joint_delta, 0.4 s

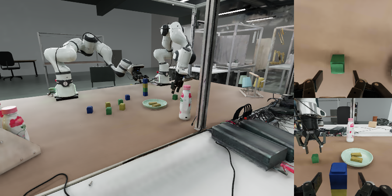R joints -43 -68 116 -110 -27 146 118, 296 80 134, 95 1 -31, 2 -100 1, 76. L joints -22 34 -4 -104 -7 127 -35, 528 235 64, -21 -6 -98, 24 -97 1, 65. Camera 1441 -610 386, -81 51 -29, 53 85 0

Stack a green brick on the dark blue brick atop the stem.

R498493500506500498504499 L502502500504507495502499
